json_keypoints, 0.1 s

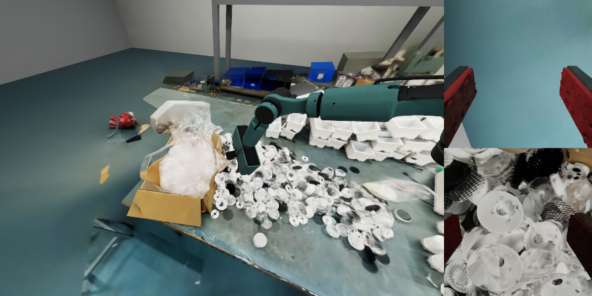R 747 -59 146, 23 16 -96, 95 17 26, 60. L 504 724 289, 7 73 -68, 25 -67 -70, 46. Base. Camera 390 -1 600, 70 0 -72, 0 -100 0
{"right": {"points": [719.7, -79.0, 260.9, 709.4, -65.8, 135.6, 785.2, -52.6, 156.0]}, "left": {"points": [495.9, 636.2, 371.1, 512.1, 701.6, 266.5, 495.5, 746.0, 312.5]}, "base": [0.0, 0.0, 0.000]}

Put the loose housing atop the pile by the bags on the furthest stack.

{"right": {"points": [725.7, -91.9, 208.1, 707.0, -68.1, 85.3, 785.6, -66.2, 99.7]}, "left": {"points": [495.9, 636.2, 371.2, 512.1, 702.0, 267.1, 495.8, 745.4, 312.0]}, "base": [0.0, 0.0, -0.001]}
